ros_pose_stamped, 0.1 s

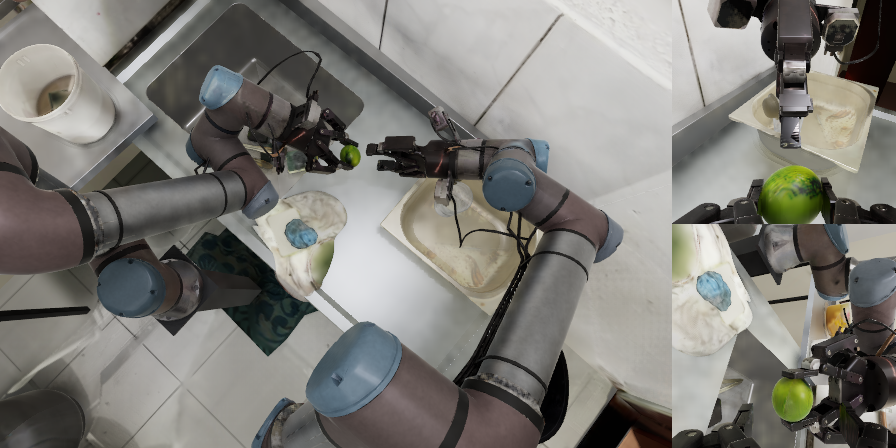R 529 102 1107, -46 79 -41, -16 38 91, 71. L 503 148 1083, 37 -72 -59, -87 -49 5, 47. Camera 264 -24 1893, 13 12 -98, 66 -75 0
right_pose: {position: {x: 0.5290, y: 0.1017, z: 1.1068}, orientation: {x: 0.198, y: -0.815, z: -0.521, w: 0.158}}
right_gripper: {position: 0.0714}
left_pose: {position: {x: 0.5026, y: 0.1480, z: 1.0831}, orientation: {x: 0.776, y: -0.441, z: 0.377, w: 0.247}}
left_gripper: {position: 0.0472}

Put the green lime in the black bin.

right_pose: {position: {x: 0.5292, y: 0.1040, z: 1.1055}, orientation: {x: 0.198, y: -0.814, z: -0.522, w: 0.159}}
right_gripper: {position: 0.0715}
left_pose: {position: {x: 0.5031, y: 0.1480, z: 1.0847}, orientation: {x: 0.775, y: -0.442, z: 0.379, w: 0.246}}
left_gripper: {position: 0.0067}
